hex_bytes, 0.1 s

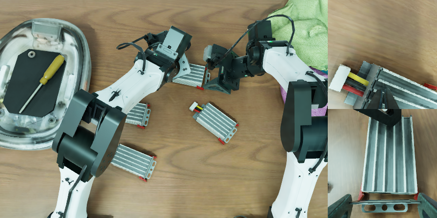R 137 868 408, -70 70 11, 18 3 98, 64. L 38 860 434, 20 86 46, 91 -34 24, 3. Camera 906, 1 94 33, 100 -1 0

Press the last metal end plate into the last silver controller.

8037ED80980E80380272A7FD8007FC800800800F5A
